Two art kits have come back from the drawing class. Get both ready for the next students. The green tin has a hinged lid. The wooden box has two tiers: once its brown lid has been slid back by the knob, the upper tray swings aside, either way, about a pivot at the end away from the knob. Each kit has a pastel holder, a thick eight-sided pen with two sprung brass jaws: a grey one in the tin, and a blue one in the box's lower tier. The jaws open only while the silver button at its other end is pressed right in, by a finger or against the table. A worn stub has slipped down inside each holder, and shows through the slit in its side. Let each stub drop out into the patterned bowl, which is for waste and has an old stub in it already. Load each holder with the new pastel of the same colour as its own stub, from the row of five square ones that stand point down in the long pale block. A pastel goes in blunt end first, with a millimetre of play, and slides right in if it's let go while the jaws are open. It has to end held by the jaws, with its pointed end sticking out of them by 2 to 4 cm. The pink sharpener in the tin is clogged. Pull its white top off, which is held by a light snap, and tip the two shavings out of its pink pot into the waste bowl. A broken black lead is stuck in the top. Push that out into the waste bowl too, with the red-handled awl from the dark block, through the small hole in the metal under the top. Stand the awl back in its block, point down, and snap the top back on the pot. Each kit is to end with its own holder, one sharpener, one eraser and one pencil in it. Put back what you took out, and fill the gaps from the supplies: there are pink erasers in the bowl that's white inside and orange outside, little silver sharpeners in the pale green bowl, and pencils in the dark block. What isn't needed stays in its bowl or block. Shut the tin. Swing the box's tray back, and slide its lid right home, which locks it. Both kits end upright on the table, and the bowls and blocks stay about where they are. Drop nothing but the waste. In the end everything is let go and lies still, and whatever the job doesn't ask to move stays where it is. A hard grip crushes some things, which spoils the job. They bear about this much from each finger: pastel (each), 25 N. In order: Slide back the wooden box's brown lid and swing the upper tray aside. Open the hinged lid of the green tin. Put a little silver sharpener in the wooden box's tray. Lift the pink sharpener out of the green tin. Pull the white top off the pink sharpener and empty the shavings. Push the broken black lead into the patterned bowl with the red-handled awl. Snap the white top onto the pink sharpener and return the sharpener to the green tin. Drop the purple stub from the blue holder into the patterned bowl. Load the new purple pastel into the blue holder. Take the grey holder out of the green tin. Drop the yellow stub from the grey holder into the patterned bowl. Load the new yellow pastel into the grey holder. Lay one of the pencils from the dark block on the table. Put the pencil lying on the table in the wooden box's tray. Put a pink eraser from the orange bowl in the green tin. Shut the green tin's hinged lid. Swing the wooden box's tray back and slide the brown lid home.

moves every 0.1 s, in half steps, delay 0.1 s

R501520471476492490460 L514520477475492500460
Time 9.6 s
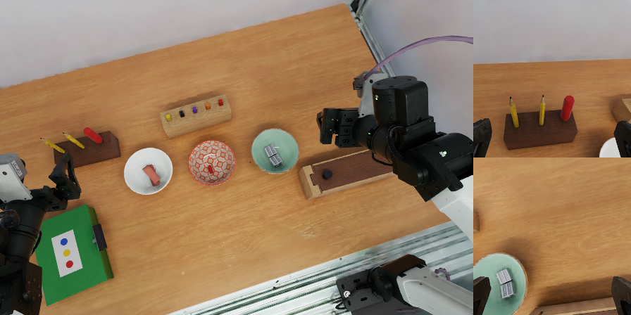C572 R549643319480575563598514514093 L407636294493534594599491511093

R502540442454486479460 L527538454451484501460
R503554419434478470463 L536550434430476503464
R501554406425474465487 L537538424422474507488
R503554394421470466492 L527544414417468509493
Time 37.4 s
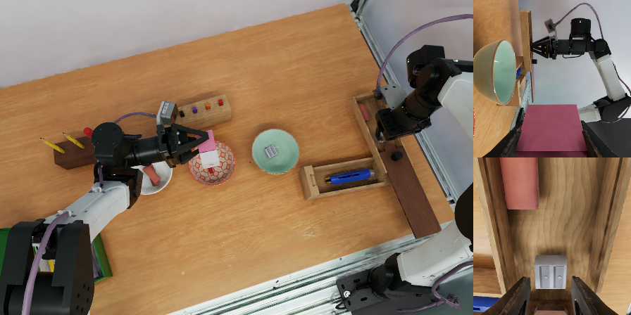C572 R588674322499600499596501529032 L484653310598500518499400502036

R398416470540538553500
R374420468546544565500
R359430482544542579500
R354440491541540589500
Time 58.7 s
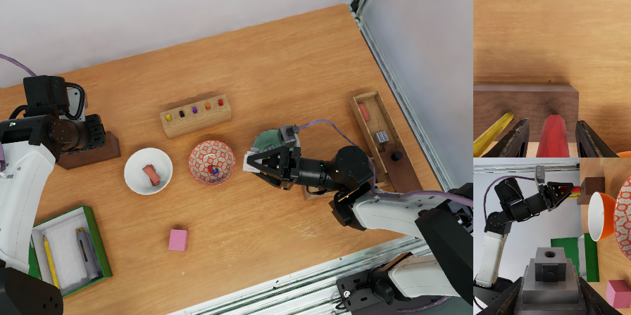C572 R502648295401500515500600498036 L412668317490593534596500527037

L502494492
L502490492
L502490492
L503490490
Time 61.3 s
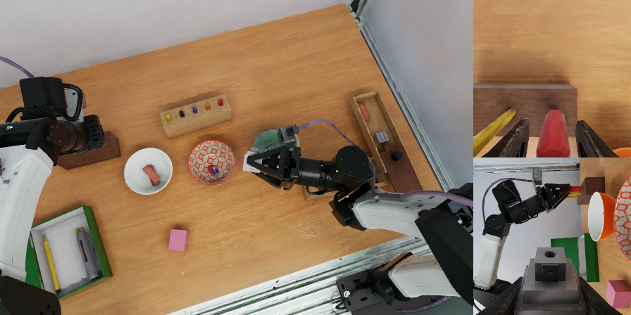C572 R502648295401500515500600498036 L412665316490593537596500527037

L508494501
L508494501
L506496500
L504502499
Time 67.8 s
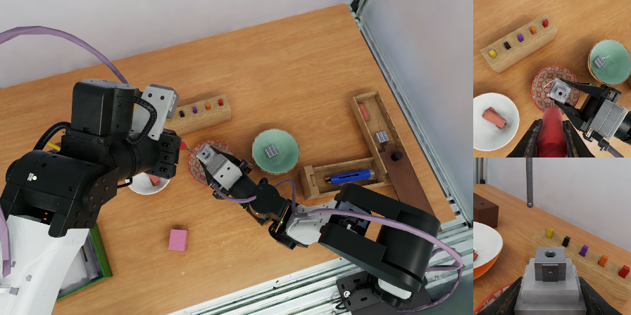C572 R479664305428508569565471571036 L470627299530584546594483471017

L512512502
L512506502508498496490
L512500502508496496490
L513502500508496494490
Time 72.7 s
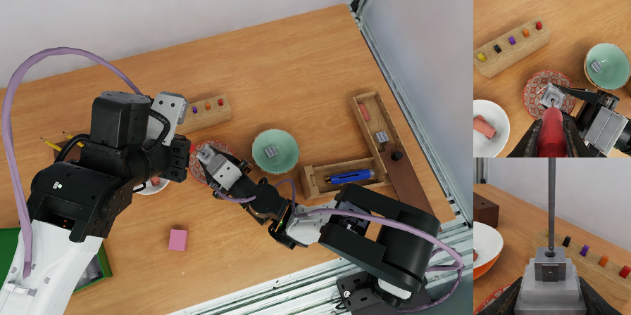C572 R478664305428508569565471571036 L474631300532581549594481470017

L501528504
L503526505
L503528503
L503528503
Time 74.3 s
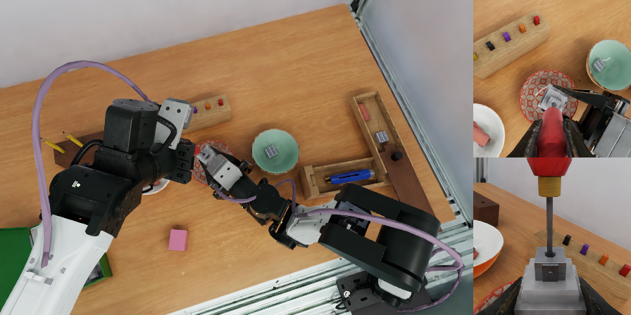C572 R479665305428508569565471571036 L475638301533581549593481469017

L496498499
L496498501
L496498499
hold
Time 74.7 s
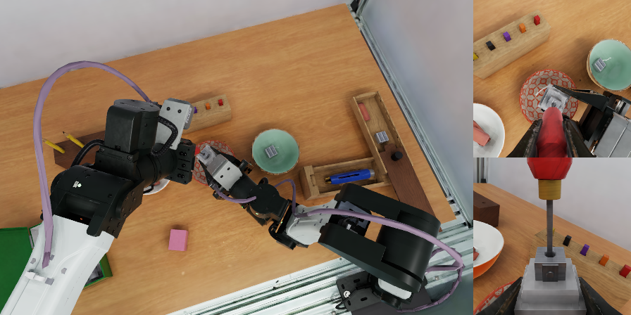C572 R479665304428508569564471571036 L475638301532581549593481470017

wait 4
L495482496
L492466493
L488450492
L485436489
L474432490
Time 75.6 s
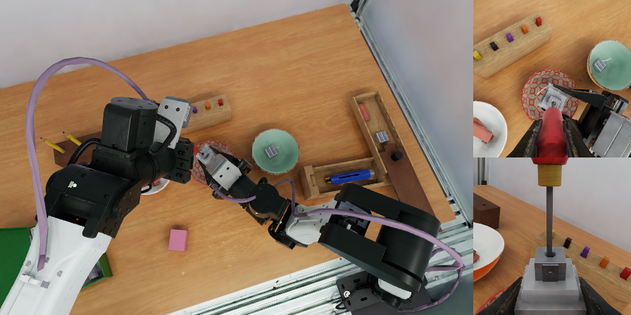C572 R478664305428507569564472571036 L474635300531581549594482470017

R503504499 L465434491498498499490
R503504499 L427468510492486504490
R502504501 L398508524485478508490
R515494492476494509490 L376548534475470511490
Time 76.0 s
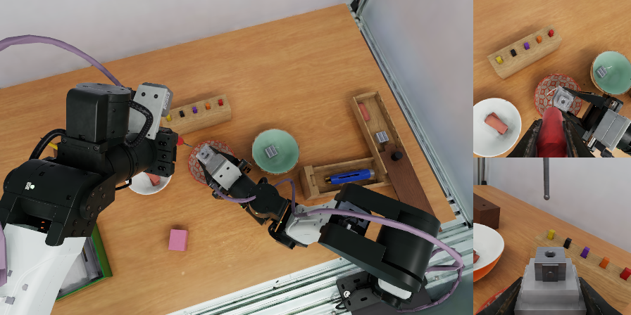C572 R478664305428507569564472571036 L466625301528581552596483476017

R526484483450486518490 L369574542469468513490
R536476472428478527490 L372580545469468513490
R539470464416474534490 L375574542471468512490
R537488457407470535490 L374566539473468512490
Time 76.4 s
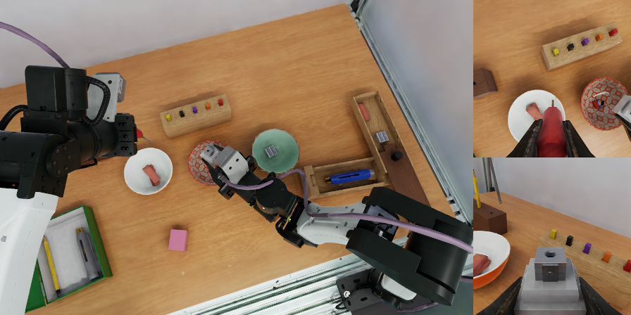C572 R481658304424511564564491577036 L445633308511588546599488498017

R534518448400464529490 L371564541474466510490
R533534441395462525490 L372566539474464510490
R535530438395460527490 L373572535472462510490
R534522433396460530490 L412572518475474507490
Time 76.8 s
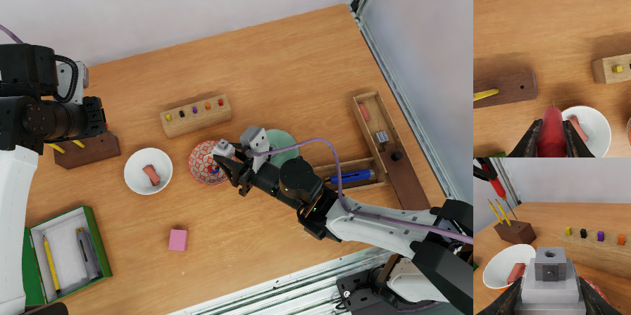C572 R487653302415518550553533578036 L424641316497592539598496517017

R533516431397460532490 L451568503480484502490
R533514431397460532490 L487554489486494498490
R533508429397458534490 L500542494491498495490
R535504429399458535490 L502524501
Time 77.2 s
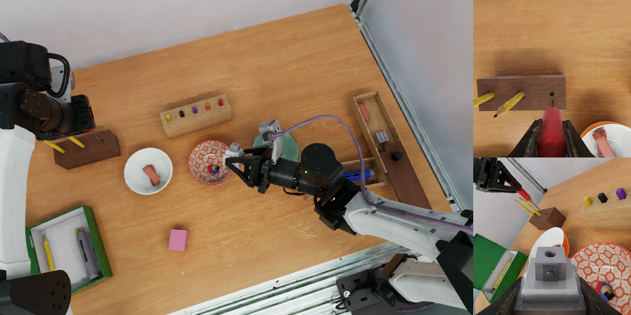C572 R493653298407520529535572560036 L414650316490595530596501527017

R535498429400460537490 L502510507
R530496434411462536490 L502506507
R528500438418464533490 L503508505
R522500446435468525490 L503508505
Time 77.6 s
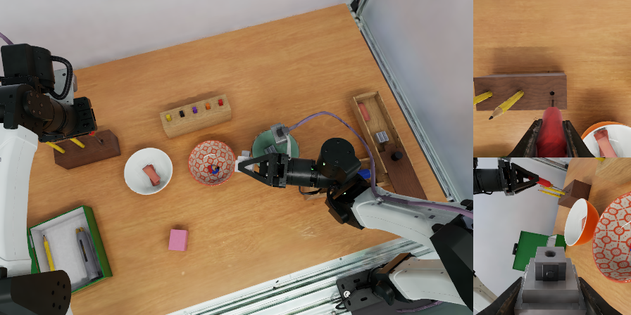C572 R499652293401511511514596525036 L414651316490595529596502527017

R519494454452474520490 L503508505
R512490462470480514490 L503508503
R510494470480486508490 L503508503
R508502475489490503490 L501508503
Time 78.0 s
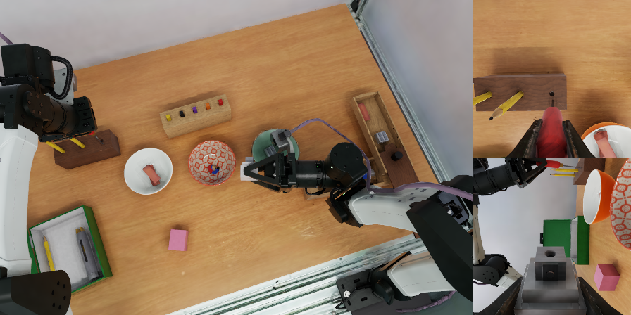C572 R501650290400502501502600504036 L414651317490595530596501527017

R506510481490492499490 L502508501
R505516483490494497490 L502508501
R507518485490494497490 L502508501
R506518487492496498490 L502506501
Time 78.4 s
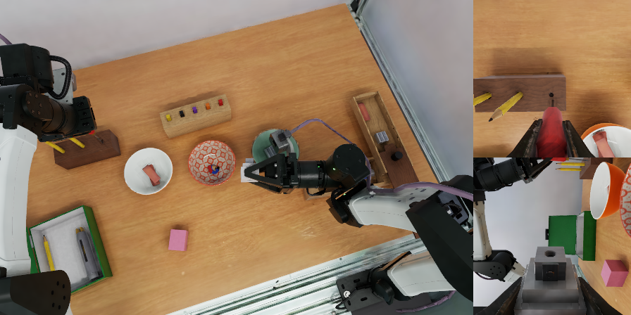C572 R501649288400500498500600502036 L414651317491595530596500527017

R502514492494496498490 L500506500
R501506496 L500506500
L500504500
hold
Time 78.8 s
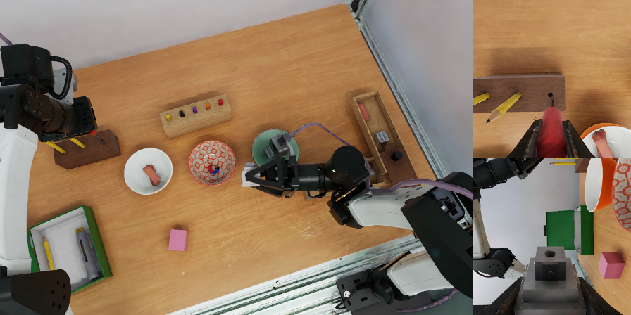C572 R502651287400501496501600499036 L414651317492595530596500527017

hold
hold
L494502504494496498490
L490500511490492497490
L491500508490494497490
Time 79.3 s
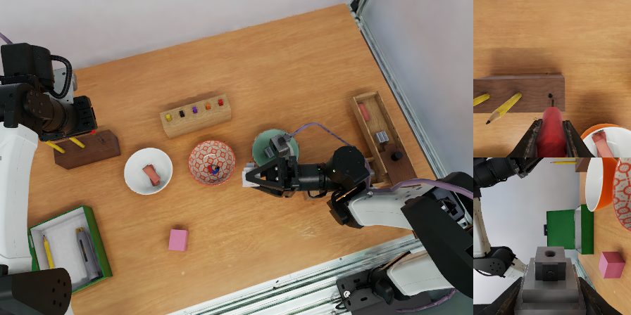C572 R502651287400501496501600499036 L414651318492595530596500528017

L494500492490496499490
L502502475490498499490
L501500477492498499490
L500504479492498499490
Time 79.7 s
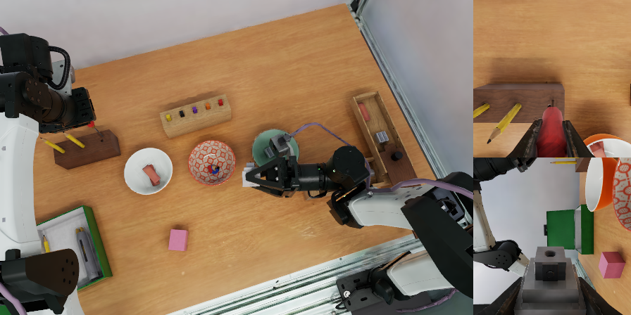C572 R502651287400501496501600499036 L413651321492595530596499529017

L501510477492498499490
L500514479492498499490
L500520479492500499490
L502532482492500499490
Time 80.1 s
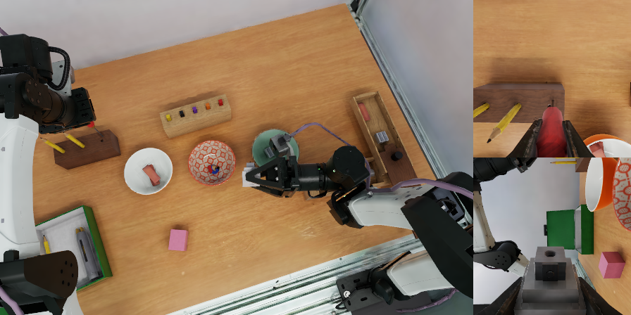C572 R502651287400501496501600499036 L413651321492595530595499530017

L502546482490500499490
L502556482490500499490
L501564484487500500490
L501570484485500500490
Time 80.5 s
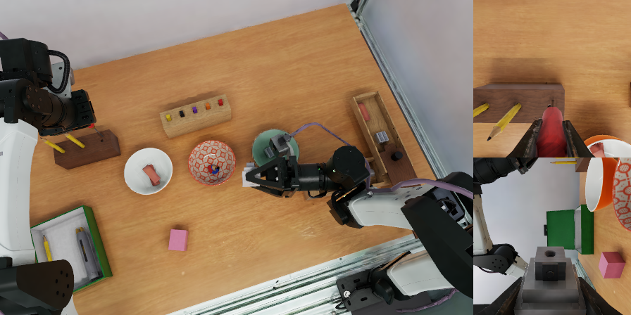C572 R502651287400501496501600499036 L413651320491594533595499530017

L500570485484500499490
L500576485482500498490
L500582485482500498490
L500588485482500498490
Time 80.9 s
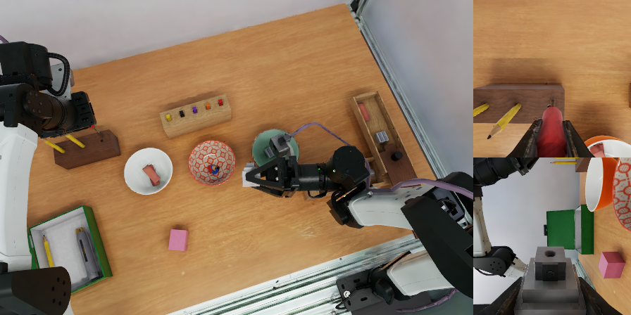C572 R502651287400501496501600499036 L413651320491594534595498530017

L500594485482500498490
L500596487480500498490
L500596487478500497490
L500596487478500497490
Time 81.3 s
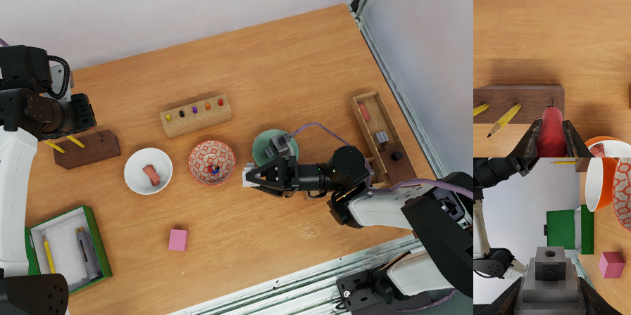C572 R502651287400501496501600499036 L413651320491593536595498530017

L500596487478500497490
L500596487478500497490
L499596489477500499490
L499596489475500498490
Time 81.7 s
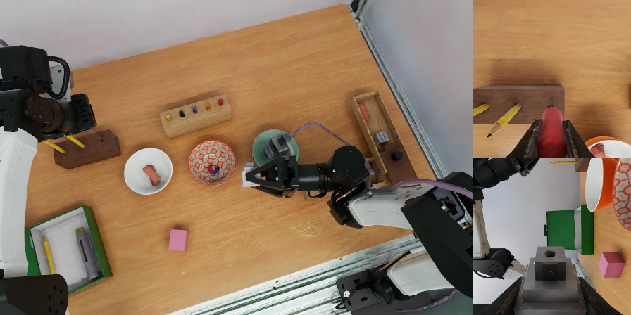C572 R502651287400501496501600499036 L413651320491593536595498530017

L499596489475500498490
L499596489476500496490
L500596487478500497490
L500596487478500497490
L500596487477500499490
L499596489475500498490
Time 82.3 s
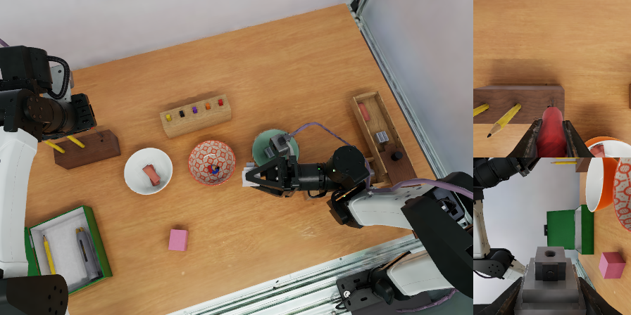C572 R502651287400501496501600499036 L413651320491593536595498530017

L499596489476500496490
L500500500500500500490
hold
hold
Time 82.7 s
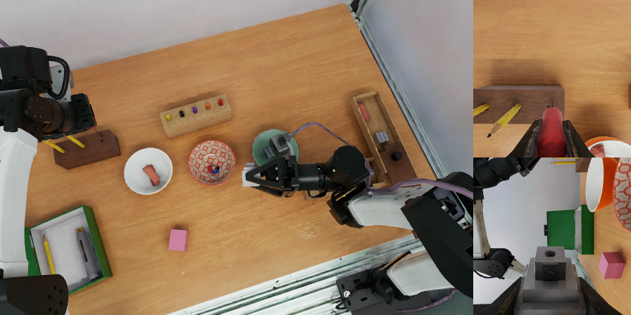C572 R502651287400501496501600499036 L413651320491593536595498530017

L500506500
L501502498497500501490
L502498494495500503490
L507498492493500502490
L512498489491500503490
L514498488492500504490
L513498487492500504490
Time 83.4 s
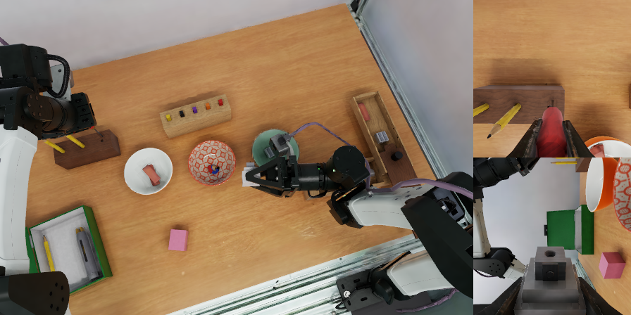C572 R502651287400501496501600499036 L413651320491593535595498530017

L508498488492500504490
L508498488495500503490
L507498490
L507498490
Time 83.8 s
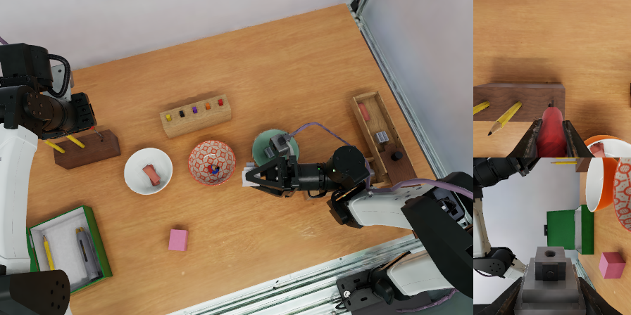C572 R502651287400501496501600499036 L413651320490594534595499531017

L507498490
L507498492
L504498493
L504498493
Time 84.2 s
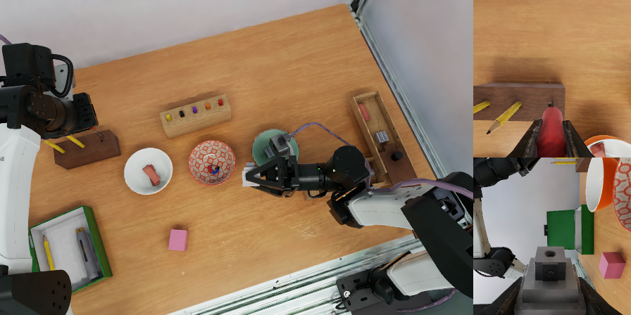C572 R502651287400501496501600499036 L413651319489594534595500531017

L504498495
L504498495
L502498494
L502498494
L502498494
L502498494
L502498494
L501498496
hold
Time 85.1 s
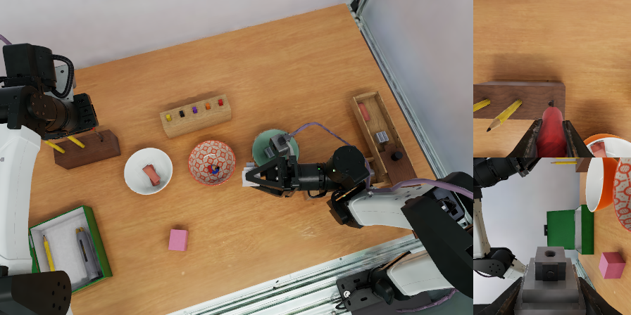C572 R502651287400501496501600499036 L414651319489594533595500531017

hold
L501496504
L500496506
L499498504
L497500503
L497504503
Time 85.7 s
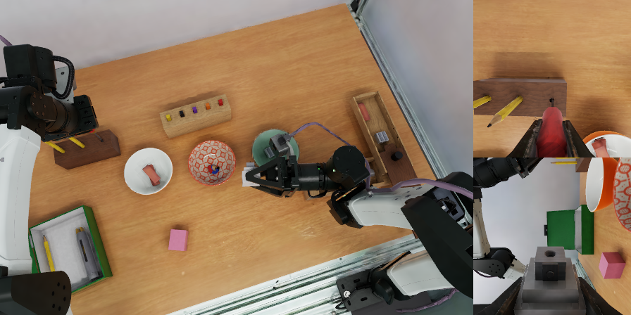C572 R502651287400501496501600499036 L414651318489594532595501531017

L495506503
L497508503
L497510503
L496504507
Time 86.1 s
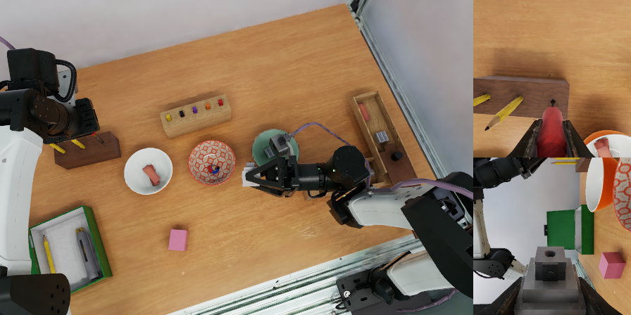C572 R502651287400501496501600499036 L414654317489595530595501531017

L495500509
L494506513508502501490
L495510515510502501490
L495502517512500502490
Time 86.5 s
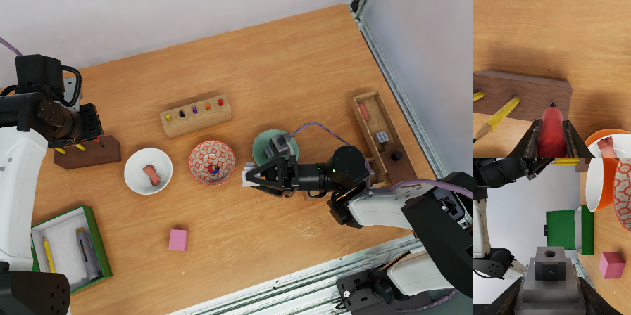C572 R502651287400501496501600499036 L414658315490596527595502531017

L494504519510500501490
L494510519510500501490
L494516519510502501490
L494514519510502501490
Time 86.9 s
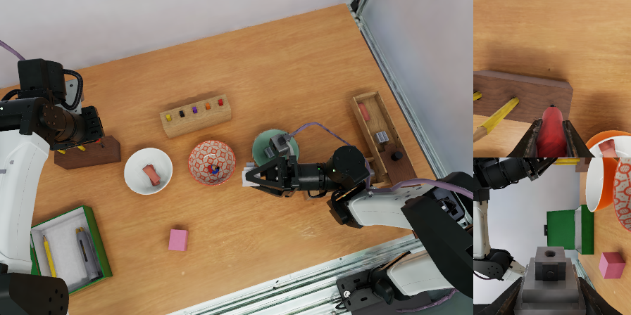C572 R502651287400501496501600499036 L414659315489595528595501531017

L493516521508500502490
L493518521506500502490
L493524521506500502490
L493528521506500502490
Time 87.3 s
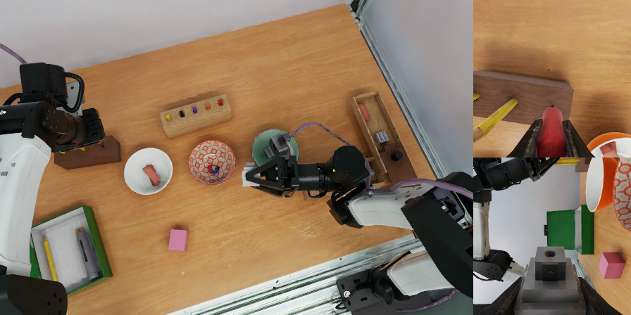C572 R502651287400501496501600499036 L414660315489595529595501531017

L493528521506500502490
L493520521506502502490
L491514520506502502490
L494510519506500502490
